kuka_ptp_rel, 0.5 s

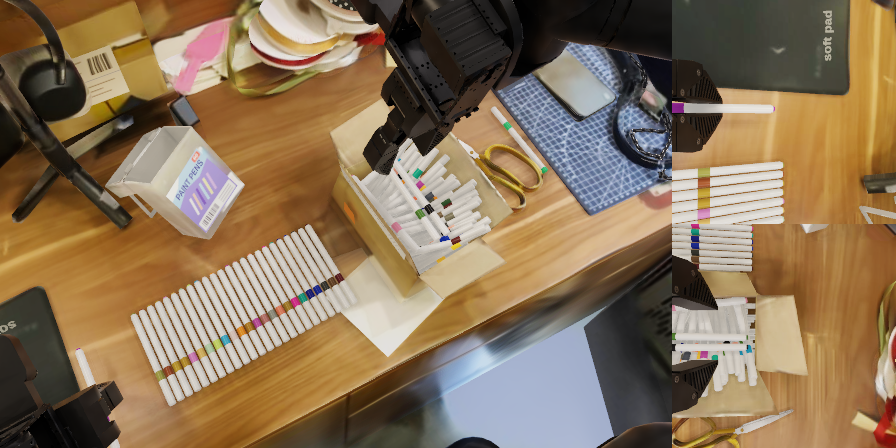R joints -86 -58 83 -102 -160 43 -78, 463 -223 163, 17 0 -99, 0 -100 0, 49. L joints -25 68 -39 -127 120 36 68, 412 232 48, 42 0 -91, 0 -100 0, 9. Camera 163 45 768, 38 -22 -90, -50 -86 0

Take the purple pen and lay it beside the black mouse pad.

R: PTP_REL {A1 3.72, A2 1.77, A3 1.37, A4 3.45, A5 6.83, A6 -0.79, A7 5.55}
R: GRIP(11.6)
L: PTP_REL {A1 1.29, A2 -1.07, A3 -1.05, A4 1.50, A5 -3.45, A6 -0.46, A7 -1.94}
L: GRIP(0.0)
